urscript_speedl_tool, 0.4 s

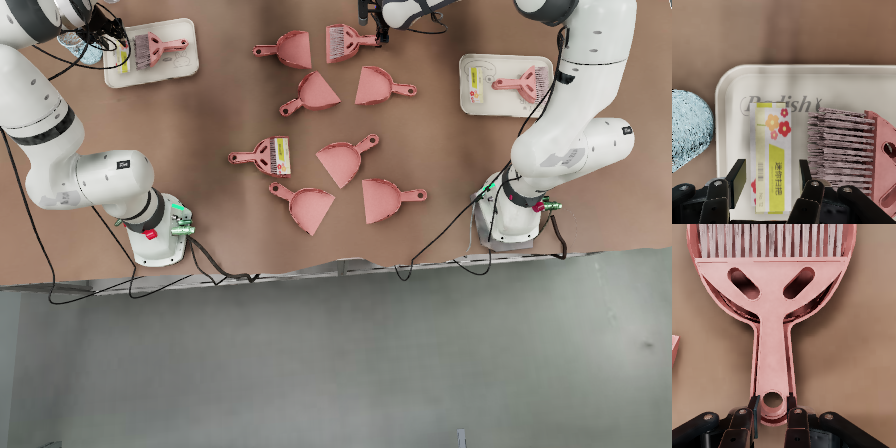R 135 1144 881, -10 100 -1, -2 1 100, 24. L -721 1096 838, -1 100 8, 98 0 19, 50. Camera 1161, -1 98 22, 100 1 0

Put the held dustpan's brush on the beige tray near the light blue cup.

speedl(in_tool([0.000, 0.000, 0.000, 0.00, 0.00, 0.00]), a=5) # right
rq_move(254) # right
speedl(in_tool([0.005, 0.000, -0.051, -0.01, 0.00, -0.01]), a=5) # left
rq_move(112) # left
